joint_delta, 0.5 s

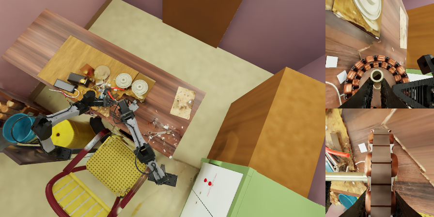R joints 40 132 119 -50 -9 77, 405 -23 98, 24 41 -88, -51 -72 -48, 24. L joints -28 121 81 7 33 -55, 451 64 108, 35 -81 -46, -7 -51 86, 12. Camera 202 -363 1273, 24 5 -97, 23 -97 0

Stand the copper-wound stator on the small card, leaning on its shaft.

R505484512520524485476 L510468472519527503543
